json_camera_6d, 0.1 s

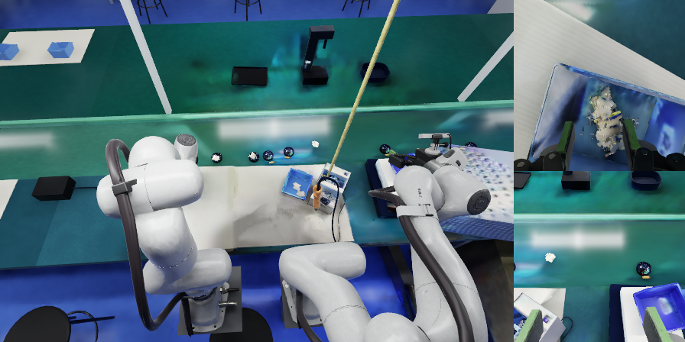R 520 -69 964, -6 -43 90, 100 -6 4, 86. L -346 71 1255, -27 54 79, -54 -77 35, 44. Camera 1176, 0 -52 -85
{"right": {"position": [0.520, -0.069, 0.964], "rotation": [-0.040, -0.903, -0.429, 0.997, -0.061, 0.036], "gripper": 0.086}, "left": {"position": [-0.346, 0.071, 1.255], "rotation": [-0.800, 0.334, -0.499, -0.537, -0.769, 0.346], "gripper": 0.044}}

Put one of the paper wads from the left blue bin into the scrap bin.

{"right": {"position": [0.520, -0.069, 0.964], "rotation": [-0.040, -0.903, -0.429, 0.997, -0.061, 0.036], "gripper": 0.086}, "left": {"position": [-0.355, 0.080, 1.278], "rotation": [-0.785, 0.368, -0.498, -0.562, -0.762, 0.322], "gripper": 0.044}}
